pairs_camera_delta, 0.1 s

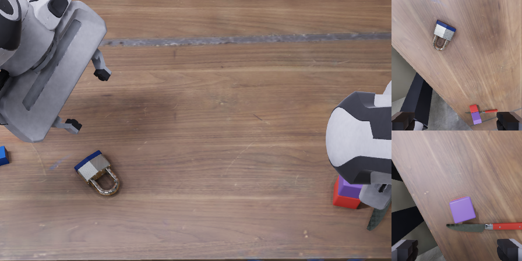R 279 48 804, 0 53 85, 46 -76 47, 78. L -155 -45 773, 54 53 65, 40 -84 36, 78. Camera 879, 0 -52 -85

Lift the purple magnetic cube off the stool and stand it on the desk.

R: position x=+5 y=+1 z=+24 rotation rx=+0.0 ry=-4.2 rz=-6.8 | L: position x=+16 y=-11 z=+20 rotation rx=-3.1 ry=-1.4 rz=-7.8
